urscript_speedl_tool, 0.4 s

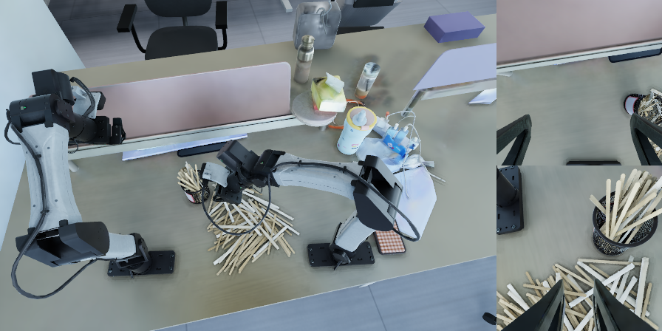R -103 750 357, -63 78 1, 12 8 99, 29. L -398 585 454, -3 88 47, 100 1 4, 98. Camera 896, -1 85 52, 100 1 0

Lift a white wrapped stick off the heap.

speedl(in_tool([-0.070, -0.056, 0.025, -0.02, -0.71, -0.07]), a=5) # right
rq_move(180) # right
speedl(in_tool([0.000, 0.000, 0.000, 0.00, 0.00, 0.00]), a=5) # left
rq_move(0) # left
